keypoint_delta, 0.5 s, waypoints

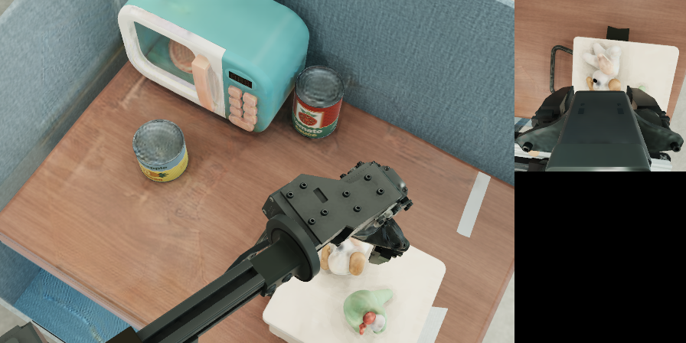R 87 588 214, 3 99 13, 91 3 -41, 55. Camera 765, 0 90 44, 100 0 0

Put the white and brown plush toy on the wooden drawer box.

R497495498504501505511498498
